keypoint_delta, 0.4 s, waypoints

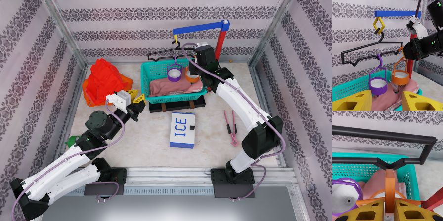R 129 629 614, -10 52 85, 99 0 12, 7. L -110 570 395, 58 -10 81, 81 -5 -59, 26. Camera 945, -1 87 50, 100 2 0

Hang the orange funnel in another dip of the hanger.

R495498533506495503493495501 L500500500497500502504500497
